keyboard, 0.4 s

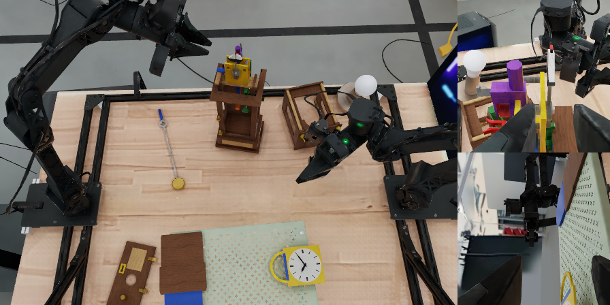R 142 788 290, -79 3 -61, -3 99 10, 34. L -73 588 504, 91 38 -19, -20 0 -98, 19. Camera 1009, -3 91 41, 100 4 0

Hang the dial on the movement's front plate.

R> d20 f16 s38 k3 q6 l1 L> x1
